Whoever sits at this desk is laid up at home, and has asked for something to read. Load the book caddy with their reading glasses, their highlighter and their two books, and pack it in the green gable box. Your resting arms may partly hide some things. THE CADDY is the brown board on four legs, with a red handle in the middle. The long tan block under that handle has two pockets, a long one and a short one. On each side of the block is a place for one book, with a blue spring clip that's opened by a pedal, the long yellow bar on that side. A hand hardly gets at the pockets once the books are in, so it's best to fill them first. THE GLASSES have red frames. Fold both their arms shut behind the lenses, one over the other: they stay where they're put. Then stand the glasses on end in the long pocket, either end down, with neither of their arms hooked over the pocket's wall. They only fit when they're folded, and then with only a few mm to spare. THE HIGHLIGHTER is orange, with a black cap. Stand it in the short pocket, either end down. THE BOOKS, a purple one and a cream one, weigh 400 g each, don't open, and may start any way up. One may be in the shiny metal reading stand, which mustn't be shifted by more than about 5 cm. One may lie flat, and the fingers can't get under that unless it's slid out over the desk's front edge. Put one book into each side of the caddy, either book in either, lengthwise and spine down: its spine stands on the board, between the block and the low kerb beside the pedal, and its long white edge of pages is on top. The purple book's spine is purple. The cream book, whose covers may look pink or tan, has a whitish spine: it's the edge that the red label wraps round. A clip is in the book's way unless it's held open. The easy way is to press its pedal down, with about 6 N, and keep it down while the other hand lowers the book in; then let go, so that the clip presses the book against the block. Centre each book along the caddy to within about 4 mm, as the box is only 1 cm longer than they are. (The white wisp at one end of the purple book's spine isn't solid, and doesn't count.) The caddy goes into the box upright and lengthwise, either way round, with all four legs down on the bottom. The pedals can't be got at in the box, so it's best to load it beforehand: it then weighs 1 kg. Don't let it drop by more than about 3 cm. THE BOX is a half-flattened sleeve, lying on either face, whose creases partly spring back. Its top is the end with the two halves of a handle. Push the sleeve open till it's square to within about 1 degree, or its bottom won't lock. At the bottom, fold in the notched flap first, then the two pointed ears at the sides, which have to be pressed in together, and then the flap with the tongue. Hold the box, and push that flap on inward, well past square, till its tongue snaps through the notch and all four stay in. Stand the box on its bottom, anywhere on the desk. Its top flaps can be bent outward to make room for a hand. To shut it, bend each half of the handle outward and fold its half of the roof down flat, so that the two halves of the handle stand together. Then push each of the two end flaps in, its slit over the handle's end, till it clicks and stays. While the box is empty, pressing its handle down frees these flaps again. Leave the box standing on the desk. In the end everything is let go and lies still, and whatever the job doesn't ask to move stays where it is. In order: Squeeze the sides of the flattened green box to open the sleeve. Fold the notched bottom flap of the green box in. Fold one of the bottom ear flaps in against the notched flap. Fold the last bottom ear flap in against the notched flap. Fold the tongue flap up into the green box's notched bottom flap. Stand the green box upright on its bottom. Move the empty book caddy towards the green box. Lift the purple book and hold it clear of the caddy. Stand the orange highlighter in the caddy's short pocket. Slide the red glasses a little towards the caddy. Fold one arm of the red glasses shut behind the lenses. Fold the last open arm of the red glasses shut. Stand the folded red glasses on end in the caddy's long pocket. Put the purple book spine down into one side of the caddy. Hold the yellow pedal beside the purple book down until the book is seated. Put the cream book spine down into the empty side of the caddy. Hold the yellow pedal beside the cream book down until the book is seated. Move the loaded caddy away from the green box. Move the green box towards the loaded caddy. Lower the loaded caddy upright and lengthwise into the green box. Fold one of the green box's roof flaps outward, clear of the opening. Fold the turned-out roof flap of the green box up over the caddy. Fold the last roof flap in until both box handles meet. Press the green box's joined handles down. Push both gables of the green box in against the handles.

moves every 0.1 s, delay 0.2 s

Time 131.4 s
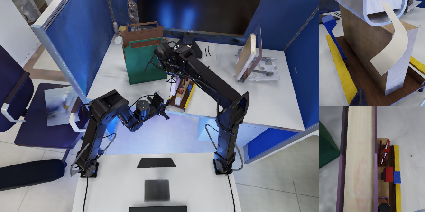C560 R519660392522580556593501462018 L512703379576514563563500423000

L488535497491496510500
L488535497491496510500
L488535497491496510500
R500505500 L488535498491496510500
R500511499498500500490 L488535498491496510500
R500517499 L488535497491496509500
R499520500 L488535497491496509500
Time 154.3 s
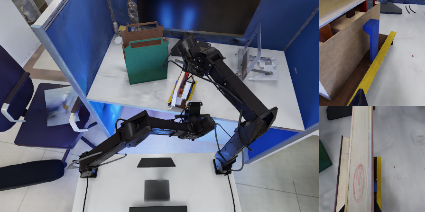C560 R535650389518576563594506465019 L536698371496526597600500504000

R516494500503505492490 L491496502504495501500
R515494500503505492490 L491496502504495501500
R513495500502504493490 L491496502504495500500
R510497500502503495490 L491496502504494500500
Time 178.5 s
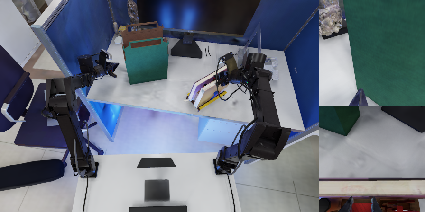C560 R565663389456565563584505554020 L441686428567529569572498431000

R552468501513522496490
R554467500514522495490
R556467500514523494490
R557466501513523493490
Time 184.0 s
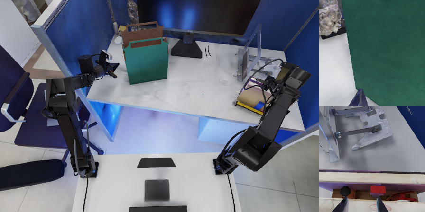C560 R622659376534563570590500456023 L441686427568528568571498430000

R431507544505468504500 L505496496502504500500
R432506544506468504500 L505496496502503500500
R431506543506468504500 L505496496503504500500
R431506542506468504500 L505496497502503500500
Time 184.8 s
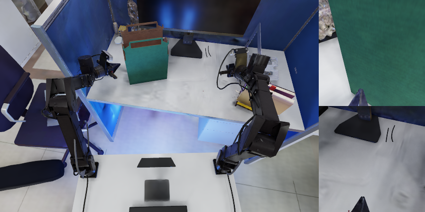C560 R575663405472552581596507528000 L443685426571527566568499427000

R434519536507469505500 L502496499
R434521535507469505500 L502496499
R433522534507469505500 L502497499
R434521531507470506500 L501497499
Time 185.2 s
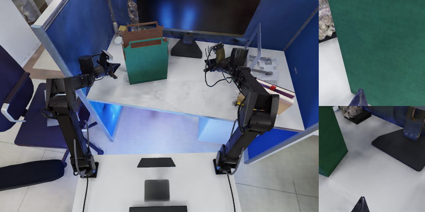C560 R552670420443544570579507560000 L443685426571527566568499427000

R436521529507470506500 L501498499
R442519525506473506500
R446518521505475506500
R454515515504478505500
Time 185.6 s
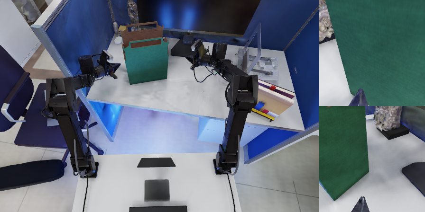C560 R530679435421534550555503584000 L443685426571526565568499427000

R459515511502480505500
R474510502499487504500
R486506494497492503500
R493501491497495502500
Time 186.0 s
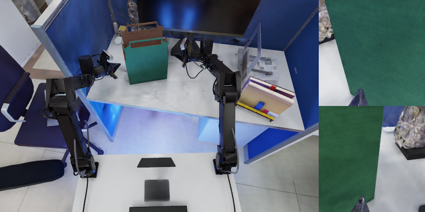C560 R515684443410527534535498594000 L443684426571526565568499426000

R494501492498496502500
R494502492497496502500
R494502492497496502500
R494501492497496502500
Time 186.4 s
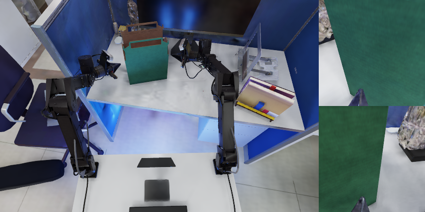C560 R514685443409527532533498594000 L443684426571526565568500426000

R494501492497496502500
R494501492497496502500
R494501492497496502500
R494501492497496502500
R495501494497497501500
R496501496
R497501498
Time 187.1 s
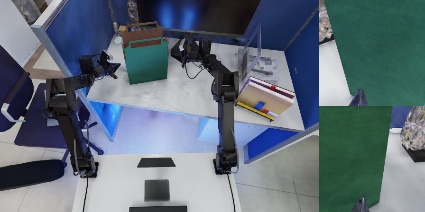C560 R513685442408526530531500595000 L443684426571526565568500426000

R498501499
R498501499
R498501498
R498501498
R498501499
R498501499
R499501499
R499501499
R498502498
R498501498
R499501499
R498501499
R498501499
R490501496 L508500502
R481501494 L516499504500501500500
R478501494 L518500505
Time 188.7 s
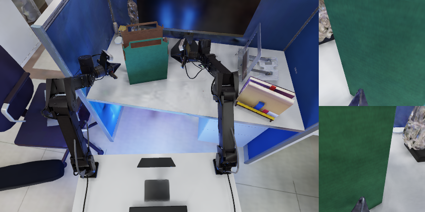C560 R513685441408526529530501595000 L444684425571526565567500426000

R482496497 L513502506
R487494497502499501500 L510503503499500499500
R488494494501497502500 L510501500499502498500
R487493491501495502500 L512500497500504498500
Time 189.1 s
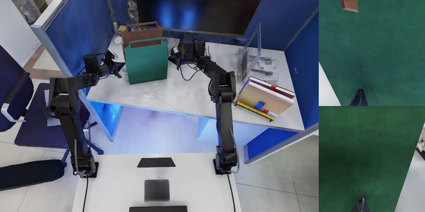C560 R506686439408526527529502596000 L450683426573525564566501425000

R484493488500493503500 L515499495500506498500
R484493488500494503500 L514499495500506498500
R485493489500494503500 L514499495499505498500
R485491489500493502500 L514497494499505498500
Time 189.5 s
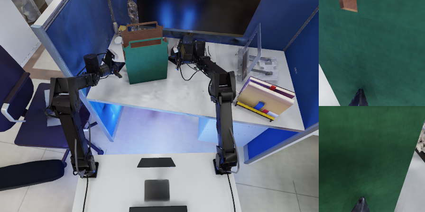C560 R506686439408526528529501596000 L450683427573525564566500425000

R485489489500493502500 L514496494499505498500
R487487487501494503500 L516493492499506498500
R489486485501494503500 L518490490500506498500
R494484483501494503500 L522488486500506498500
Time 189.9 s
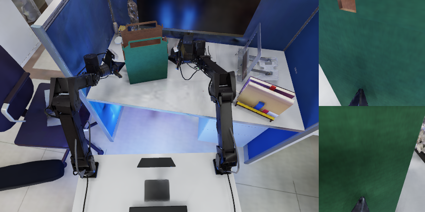C560 R506685439408526528529502596000 L450683427573525564566500425000

R497483481501494503500 L526489482500506498500
R501487477501493503500 L529494479500505498500
R503489474501493503500 L530496477500505499500
R506490472501492503500 L532496476500505499500
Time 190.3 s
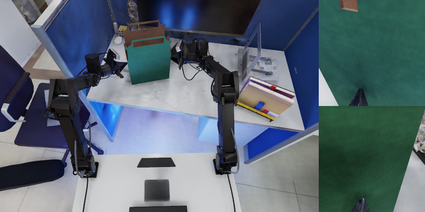C560 R509683437408527530531502595000 L454681423574525562564500424000

R508489471502492504500 L533495474501505498500
R511490469502492504500 L535495472501504498500
R512491468502493504500 L536495471501504498500
R514491468502493504500 L536494472501504498500
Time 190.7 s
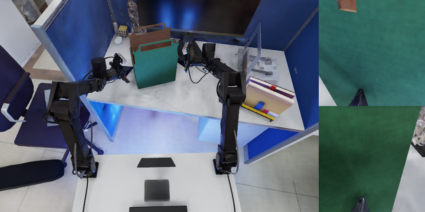C560 R518683431409527530532503595000 L463681415576526560563499422000

R514490468501493505500 L535495472501504498500
R503491474501492505500 L525495482501503499500
R504491475501492503500 L524495482501501499500
R508492472501491501500 L527495478
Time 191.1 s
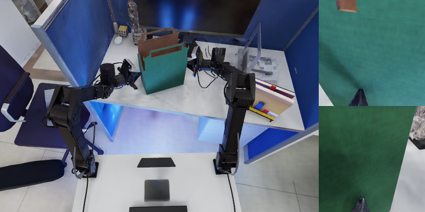C560 R528682425409526532534502594000 L475680405578525558560499420000

R505492476501492502500 L524495481
R506492476502491501500 L524494482502499497500
R508492474502490499500 L525494480502496498500
R505491478501492501500 L523494484502498498500
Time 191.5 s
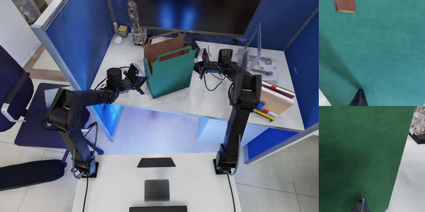C560 R536682420410529531532499595000 L482680398577526558560499420000

R505491478502492501500 L521492486502499497500
R506492478502492500500 L521493484501497497500
R511492476502492499500 L528494478501498498500
R511495478501493499500 L526493480501497498500
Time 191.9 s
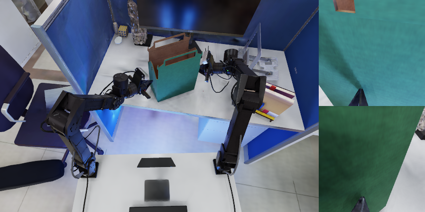C560 R542681415410535527527494596000 L490681392575526561563500422000

R506498480500494499500 L520493485501497497500
R505500482499494499500 L518493487501497497500
R501502485499495500500 L515495491502498497500
R499504487498496501500 L512497494502499497500
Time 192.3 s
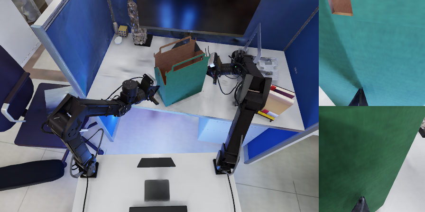C560 R550680410411539525521488597000 L498681385573527563565500424000

R495507491497497502500 L507499498502499497500
R492508493496498503500 L505503500501500497500
R491507494496498504500 L505502501
R491505495497498504500 L505500501
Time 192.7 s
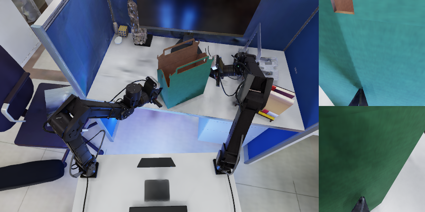C560 R553682408412541523518485597000 L501682382572526564567500425000

R491502495497499504500 L504496501502500497500
R490500494497499504500 L504496500
R493499496497499503500 L501498502501499499500
R496498497498499502500 L499500503500498500500
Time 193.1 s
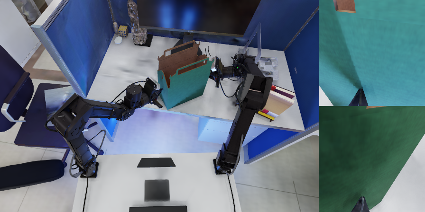C560 R553684408412542523518485597000 L501683383572525565567500426000

R500499498498499501500 L496502502
R504501500498500500500 L492503502499497500500
R509499502 L487499500499497500500
R511497502 L485495499
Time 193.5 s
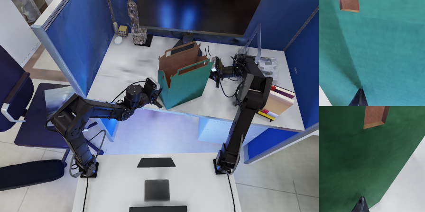C560 R553684408412542522518486597000 L500684383571525565567500426000

R510497500 L489496499
R508491499497500501500 L490492498
R508484500497500501500 L489486497
R505488498497500501500 L492489499
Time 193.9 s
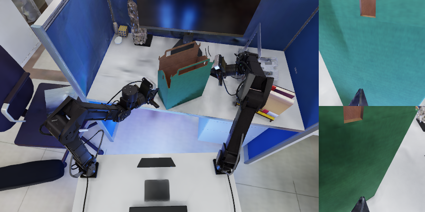C560 R557682410412542523519485597000 L496681381570524567569500427000

R501497496497499501500 L496500501
R499502496497500501500 L499505501
R499502497497500501500 L499503502
R499502498 L499503502
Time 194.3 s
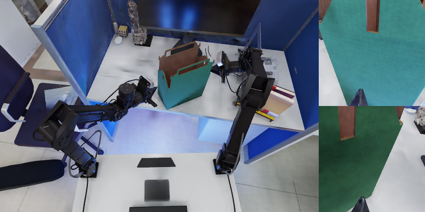C560 R559678410412542523518485597000 L494677381571524567569500427000

R499501498 L499503502
R499501498 L499502502
R500501498 L499502502
R500502498 L499502502
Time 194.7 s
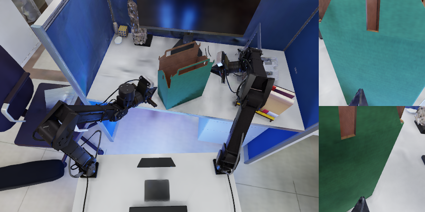C560 R559678410412542522518486597000 L494677380570525567569500427000

R499502498 L499502502
R499502498 L499502502
R499502498 L499502502
R499502498 L499501502
R499502498 L499501502
R500502498
R500502498
R499502498
R499502497
R499502497
R499502498
R499503498
R499502497
R499502498
R499502498
R500502498
R506503496492509496540 L494478488500502502528
R512503493487518491540 L488456477499504503528
R522492489485526488529 L489442471499506504520
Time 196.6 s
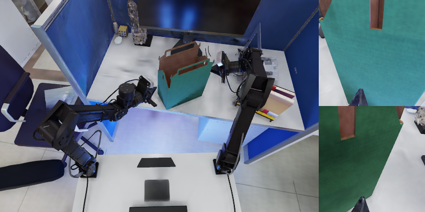C560 R559678410413543523519487597005 L493677380570526567569500428004

R528483485484530488510 L492450469497507506500
R536474476484534490500 L503465474494510509500
R540468470485536492500 L513472480493513511500
R543463467487538494500 L526484487493515512500
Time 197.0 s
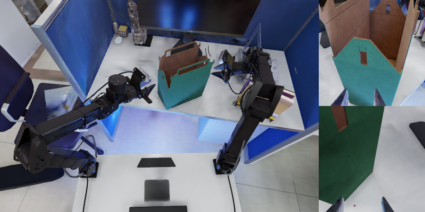C560 R567673405430560539547496588038 L490655372573529563565501424028

R542462465488539496500 L533493492492516512500
R541463463490541498500 L534499495493516511500
R541464463492541498500 L531500496494514509500
R542463464495542499500 L519500495497509505500
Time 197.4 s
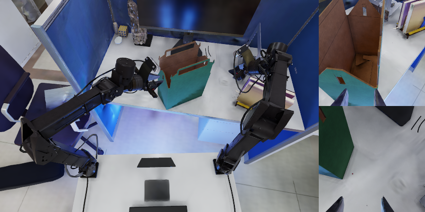C560 R584657394461571558582499557039 L500647370577543547551501414028

R542463464497542500500 L507502495498505503500
R541473467500540501500 L501500496500503501500
R540483469502538501500 L501499497
R541505474503534501500 L501500497
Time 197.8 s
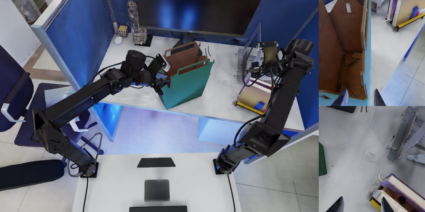C560 R599642381496574567599497510039 L506647370578550538544500410028

R542521479505530501500 L501500497
R540536486505524500500 L501500497
R538542490506519499500 L501500498
R534539493506515498500 L501500498
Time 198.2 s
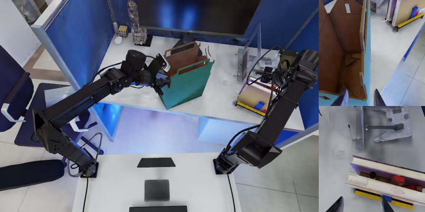C560 R614645372522572566595499469039 L506647370578550538543500410028

R530533495505513498500 L501499498
R519516498504508497500
R509504500502504498500
R504497501501502498500
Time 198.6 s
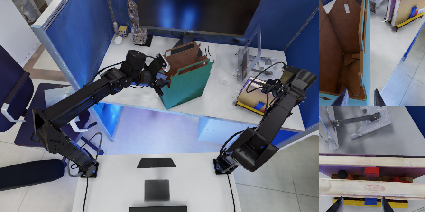C560 R624661369534569564588501453039 L506647370578550537543500410028

R503499500
R503499500
R503499500
R502499500
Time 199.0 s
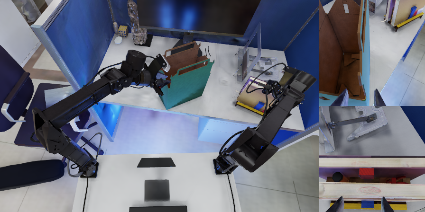C560 R626661369536567565587501451039 L506647369579550537542500409028

R502499500
R503500500
R503500500
R502500500
R502500500
R503500500
R503500500
R503500500
R503500500
R502500500
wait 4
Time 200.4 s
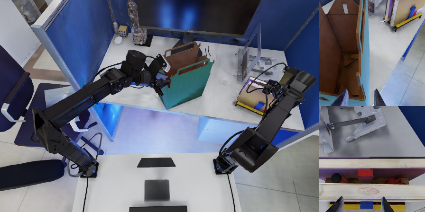C560 R626661369537567565587500451039 L507647369579550537542500409028

R506510509 L506504503
R512519518 L513508506499500500500
R515524522 L518511509
R516522522 L518511510499499499500
R510513514501501499461 L518509511
R504505505501501500461 L518508512499497499500
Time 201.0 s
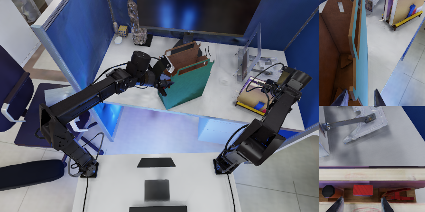C560 R630668375536568564587500451039 L511650371579550535540500409028

R501499501501501500475 L511504509499497499472
R501498500501501500481 L504501505500498499472
R501498500501501500480 L500498504500498499486
R501499500501501500480 L500498503
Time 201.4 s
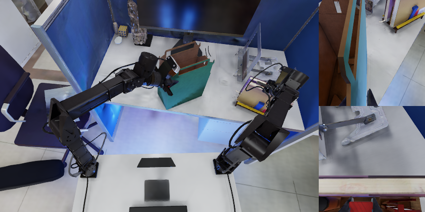C560 R631670378537568564587500450020 L516654373579550535541498409009

L500499503
R501498501 L500499503
R501498500 L499506500506499505499
R501499500 L499513497512498510499
L499516493521498514499
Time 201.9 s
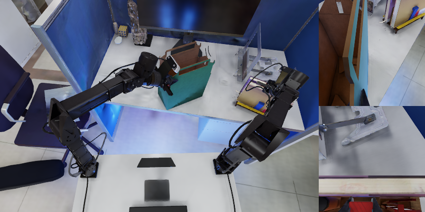C560 R631670378537568564587500450020 L516654373579550535541499409003

R501498500 L499520491526498517499
R501498500 L500521491530499519499
L500523492531499520499
L500524493532499520499
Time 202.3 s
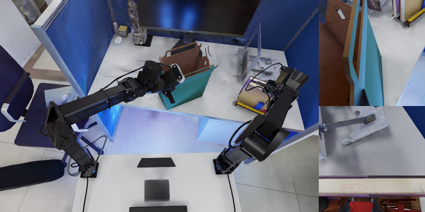C560 R631670378537568564587500450020 L518654370572547550540531414003

R501498500 L500525493532500520499
R501499500 L500526494531500520499
L500526495531500519499
L500526496532499519499
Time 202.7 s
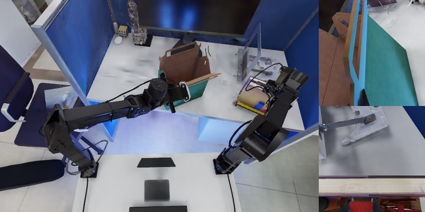C560 R631670378537568564587500450020 L519657367564535569529572437003

L500525498532499518499
L499521500531499517499
L500517500530499515499
L500514501518499511499
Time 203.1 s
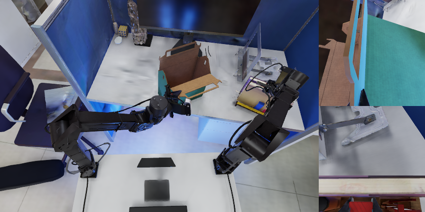C560 R631670378537567564587500450020 L520661365559514580513596473003

L498509502507499506499
L498502502499499501523
L499496502496499497523
L499496502496499497515
